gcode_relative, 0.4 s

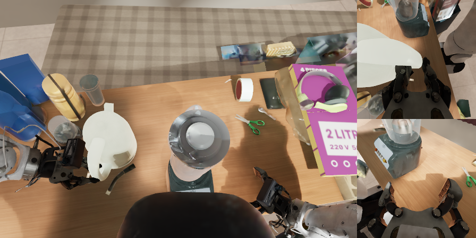R 308 -226 90, 55 76 -34, 82 -56 8, 120. L 318 214 183, 0 -82 -57, -100 0 0, 24. Camera 144 10 869, 45 -4 -89, -1 -100 4

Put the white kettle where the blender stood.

T2 G91 G1 X78.0 Y-51.6 Z-1.0 A-0.2 B-0.1 C-2.3 S0.0
